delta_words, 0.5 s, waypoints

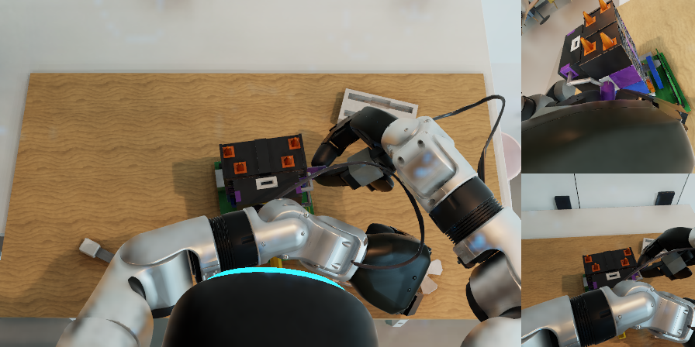R 68 750 310, -84 45 -30, -5 50 87, 13, tips -30 75 133, -27 95 125, -56 40 57. L 132 811 201, -2 94 33, 83 20 -52, 41, tips 4 58 133, 6 108 136, 43 42 57. Camera 859, -1 92 38, 100 1 0

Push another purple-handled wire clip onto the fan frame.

R right 0 close 13i500500500m500500500 L left 2 down 5 away 1 tipleft 1 close 41t496514497i497485496
